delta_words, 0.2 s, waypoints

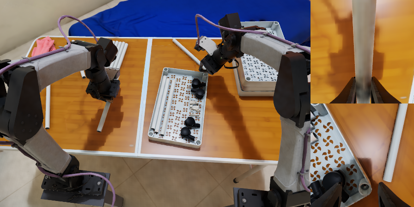R 165 644 534, -38 87 30, 66 3 75, 40. L -204 644 390, -1 100 0, 98 1 -18, 15. Camera 731, -4 87 50, 100 5 0

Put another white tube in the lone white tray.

R right 15 up 6 away 32 cw 9 tipright 1 open 1 L right 40 tipnear 1 ccw 1 close 15
